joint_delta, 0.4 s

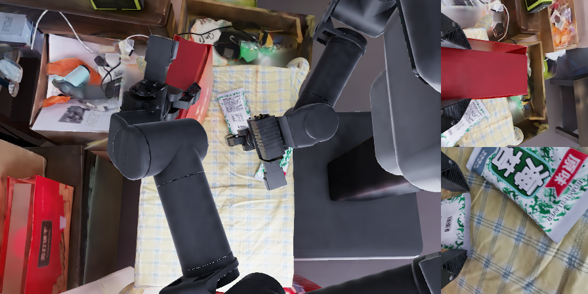R joints 1 -13 61 -96 105 43 96, 225 -79 4, 12 -30 -95, 94 34 0, 79. L joints -59 19 -75 -97 15 45 -56, 383 -135 214, -17 -59 -79, -96 28 0, 64. Camera 285 179 965, 0 -22 -97, -100 -2 0

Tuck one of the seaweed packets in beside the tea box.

R498500500498500498503496 L500501500500500495499522
